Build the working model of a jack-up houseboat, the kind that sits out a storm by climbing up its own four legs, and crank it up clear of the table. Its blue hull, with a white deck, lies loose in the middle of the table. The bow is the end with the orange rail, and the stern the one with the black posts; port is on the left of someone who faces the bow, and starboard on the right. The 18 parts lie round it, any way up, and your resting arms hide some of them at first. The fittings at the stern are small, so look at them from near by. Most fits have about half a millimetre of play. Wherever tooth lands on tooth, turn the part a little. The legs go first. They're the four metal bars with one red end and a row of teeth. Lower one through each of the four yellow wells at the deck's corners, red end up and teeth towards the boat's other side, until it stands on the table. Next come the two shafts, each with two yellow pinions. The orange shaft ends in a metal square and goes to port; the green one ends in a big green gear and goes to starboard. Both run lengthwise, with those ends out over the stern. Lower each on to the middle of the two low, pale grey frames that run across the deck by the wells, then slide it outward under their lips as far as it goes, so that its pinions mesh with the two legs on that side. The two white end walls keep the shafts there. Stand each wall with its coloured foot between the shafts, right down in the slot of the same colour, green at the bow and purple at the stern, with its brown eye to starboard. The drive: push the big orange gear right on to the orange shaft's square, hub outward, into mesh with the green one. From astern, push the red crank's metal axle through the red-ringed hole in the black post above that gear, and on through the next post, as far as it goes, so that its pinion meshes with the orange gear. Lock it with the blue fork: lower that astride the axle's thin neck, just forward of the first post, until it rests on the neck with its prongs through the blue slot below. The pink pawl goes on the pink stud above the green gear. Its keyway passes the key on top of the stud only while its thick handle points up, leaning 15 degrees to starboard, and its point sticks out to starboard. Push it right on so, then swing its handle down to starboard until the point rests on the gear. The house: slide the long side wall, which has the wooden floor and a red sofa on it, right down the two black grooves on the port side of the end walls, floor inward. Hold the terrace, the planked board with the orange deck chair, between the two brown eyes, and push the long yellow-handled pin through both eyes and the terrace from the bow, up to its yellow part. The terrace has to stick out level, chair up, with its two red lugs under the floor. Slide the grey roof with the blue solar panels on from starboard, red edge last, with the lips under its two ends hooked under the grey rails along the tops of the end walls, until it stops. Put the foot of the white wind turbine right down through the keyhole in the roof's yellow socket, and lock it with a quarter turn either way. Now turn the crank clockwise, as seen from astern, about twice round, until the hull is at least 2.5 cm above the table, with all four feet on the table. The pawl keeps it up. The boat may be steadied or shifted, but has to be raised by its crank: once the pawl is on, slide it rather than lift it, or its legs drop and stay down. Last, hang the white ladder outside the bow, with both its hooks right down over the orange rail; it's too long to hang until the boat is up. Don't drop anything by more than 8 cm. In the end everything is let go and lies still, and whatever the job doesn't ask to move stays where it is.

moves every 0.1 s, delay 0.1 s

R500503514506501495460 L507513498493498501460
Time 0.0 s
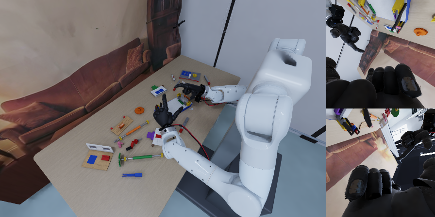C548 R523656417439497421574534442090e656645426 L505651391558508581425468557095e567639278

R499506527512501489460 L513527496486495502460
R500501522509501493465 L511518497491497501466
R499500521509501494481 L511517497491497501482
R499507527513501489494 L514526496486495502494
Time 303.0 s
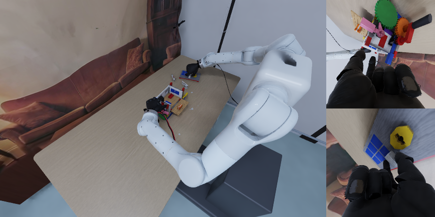C548 R557702536500600500595500469029e638617470 L497667413581537546459481589027e526635298

R500506500
R500503501500500500489
R500501501500500500489
R500500501500501500495
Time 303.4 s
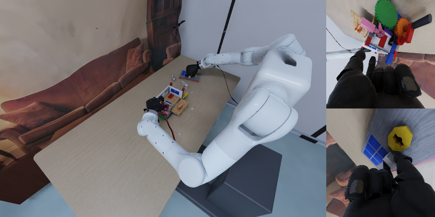C548 R557704537500600500595500469020e636618469 L497667413581537546459481589027e526635298

hold
hold
hold
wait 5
R500500500500500500482
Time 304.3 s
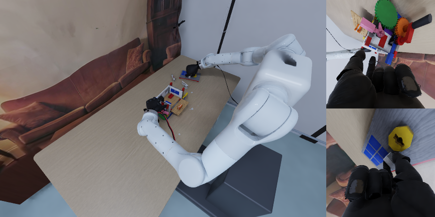C548 R557704537500600500595500468020e636618469 L497667413581537546459481589027e526635298

R500500500500500500482
R500500500500500500489
R500500500500500500489
R500500500500500500489
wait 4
R499484499
R498468498500499500490
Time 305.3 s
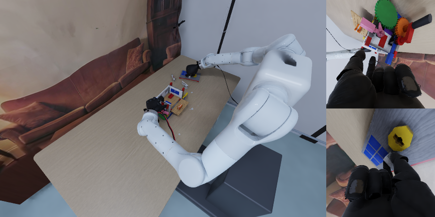C548 R557702536501600499595499468014e638617470 L497667413581537546459481589027e526635298

R492454493501495500490
R485450486501492500490
R481449480500490501490
R481448481501490501490
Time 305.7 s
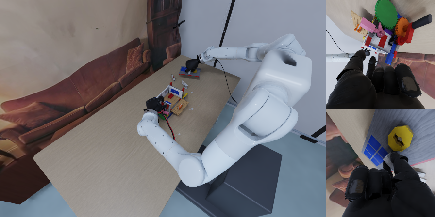C548 R553686531501600499597498475014e644611472 L497667413581537546459481589027e526635298

R482450477501489501490
R482453470501488501490
R484457466501487501490
R485460463501486501490
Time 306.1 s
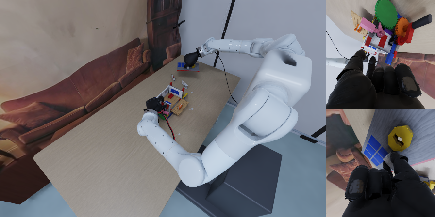C548 R546666518501600500600499494014e649605474 L497667413581537546459481589027e526635298

R486465460501485501490
R487467457500485501490
R490474461500487500490
R492480467501489500490
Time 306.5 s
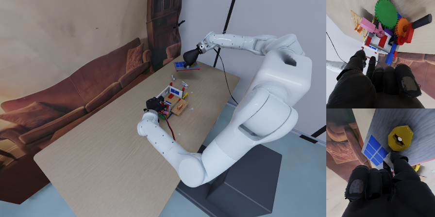C548 R541655502501600499599499513014e651602475 L497667413581537546459481589027e526635298

R494484469501489501490
R496489481501493501490
R497492481500494500490e501490503
R497492473500491500490e500490503
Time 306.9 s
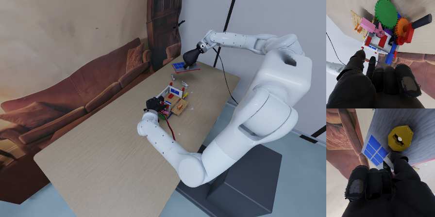C548 R539649490500600500597500526014e651600475 L497667413581537546459481589027e526635298

R496491466501489500490
R498494479501494500490
R498497479500494500490
R498498471500491500490
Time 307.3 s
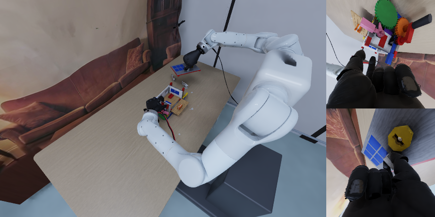C548 R538647480500600500593500536014e650598476 L497667413581537546459481589027e526635298

R497498463500489500490
R498498476500493500490e498493503
R499501477500493500490e498492503
R501503472501491500490
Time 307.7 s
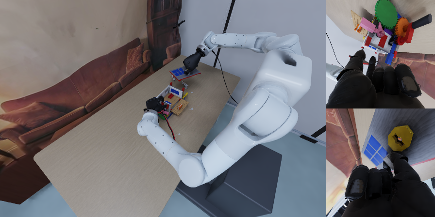C548 R537647467500600500588500548014e649598476 L497667413581537546459481589027e526635298

R500504465500490500490
R500502477500493500490
R501505477500493500490
R502508471500492500490
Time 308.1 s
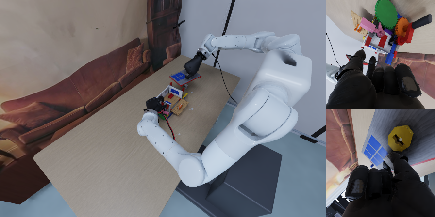C548 R537648457500600501582499557014e647598477 L497667413581537546459481589027e526635298

R502511462499490500490e493499502
R501507477499494500490e495495502
R502508479500494500490
R503511473501493500490
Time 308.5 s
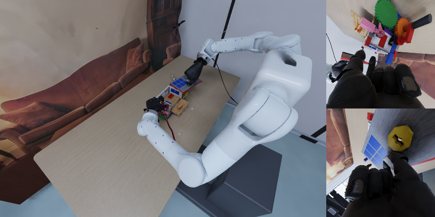C548 R537652446500600501576500565014e645599477 L497667413581537546459481589027e526635298

R504515465500491500490
R503510479500494500490
R505513481499495499490
R505519477500494500490
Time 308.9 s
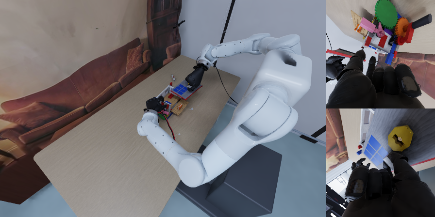C548 R538656436500600501570500572014e643601477 L497667413581537546459481589027e526635298

R508524469499493500490e492504500
R506515480499496499490e495499501
R506514485500496499490
R503515484500496500490
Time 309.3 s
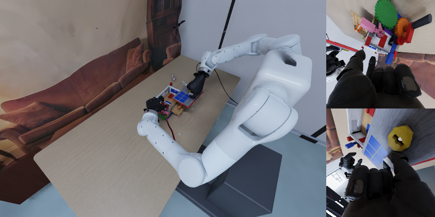C548 R541664428500600500565500576014e641603476 L497667413581537546459481589027e526635298

R506517481499496499490
R505514485500497500490
R504511489500497500490
R503508491
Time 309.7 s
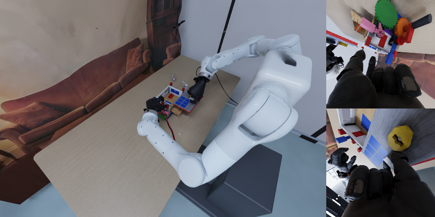C548 R542669422499600500561500579014e639605476 L497667413581537546459481589027e526635298

R499506496
R495505501
R494505502500499500490
R494505502
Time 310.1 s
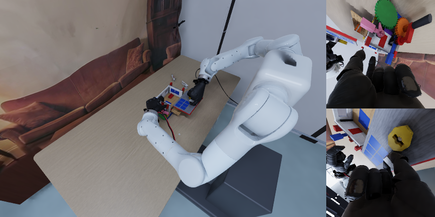C548 R541672420500600500560500580014e637606475 L497667413581537546459481589027e526635298

R494504502500499500490e491497502
R494503502e491496502
R497502502
hold
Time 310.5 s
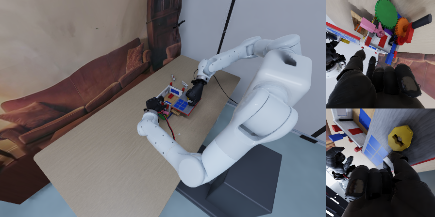C548 R539673420500600500559500581014e635606476 L497667413581537546459481589028e526635298

hold
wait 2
R499500503500498500490
R499500505500496500490
R500500507501496500490
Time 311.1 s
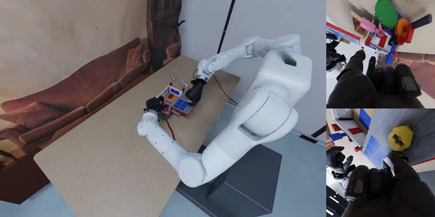C548 R539673421499600499557501582014e634606476 L497667413581537546459481589028e526635298

R500500507501497501490
R498500505
R497501505
R497501504
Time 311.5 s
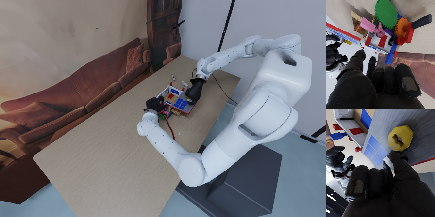C548 R538673423499600500554501584014e633605476 L497667413581537546459481589028e526635298

R497500503
R497500501
R498500499
R499500498
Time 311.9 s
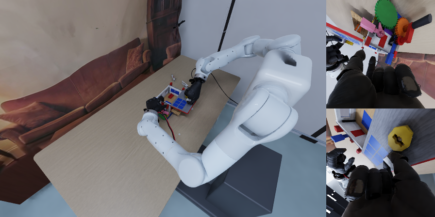C548 R537673424498600500554501584014e632605476 L497667413581537546459481589028e526635298

R499500499e496496502
R498500499500501499490e496496502
R496500500501503500490
R495500500500504500490
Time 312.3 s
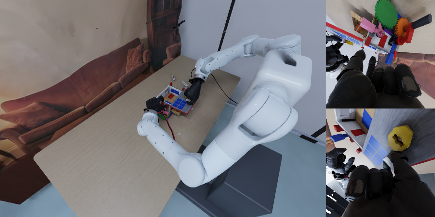C548 R536673423499600500555500583014e631604476 L497667413581537546459481589028e526635298

R496500498500503500490
R496500500
R497500501
R497500502
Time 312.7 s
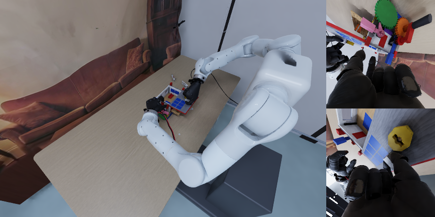C548 R535673423499600501558500581014e631605476 L497667413581537546459481589028e526635298

R498500503
R498500502
R499499502
R499499501
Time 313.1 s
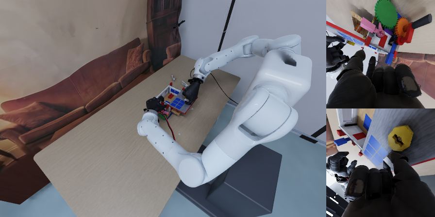C548 R534674424499600500558500581014e630605476 L497667413581537546459481589028e526635298

hold
R496500504
R492500506
R489499509
R488499509
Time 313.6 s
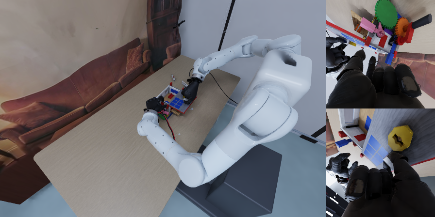C548 R532674426499600500558500582014e628605476 L497667413581537546459481589028e526635298

R485499511
R483500512
R482500513
R483499513
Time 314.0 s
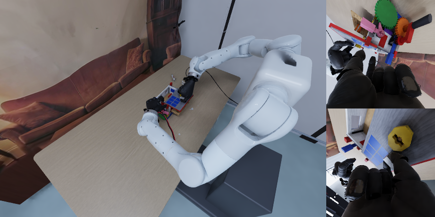C548 R526674429499600500558500582014e624605476 L497667413581537546459481589028e526635298

R483499513
R483500514
R483500514
R484500513
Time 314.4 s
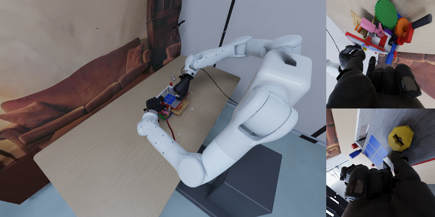C548 R518673435499600500558501582014e618605475 L497667413581537546459481589028e526635298

R490500508
R491501507e490493500
R491501507e488492500
R491500508
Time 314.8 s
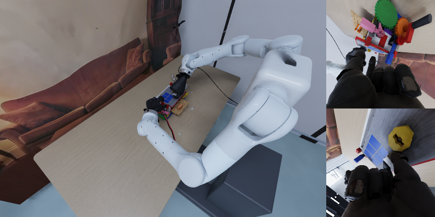C548 R514673438499600500558501581014e614604474 L497667413581537546459481589028e526635298

R494500505
R495500504
R494500505
R495500504
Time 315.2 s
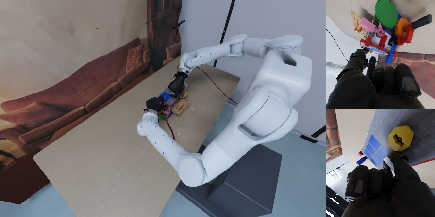C548 R511673440499600500558500581014e611602474 L497667413581537546459481589028e526635298

R495500504
R495501504
R497500503
R499500502
